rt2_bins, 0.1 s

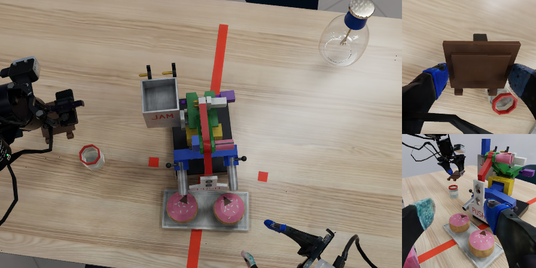R 148 -100 170, 54 84 9, 84 -54 -4, 51. L 336 285 72, 26 -6 -96, 30 -94 15, 63. Camera 60 -25 895, 32 4 -95, 12 -99 0

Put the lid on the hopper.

0 133 138 132 132 127 132 114 126 122 132 121 123 128 118
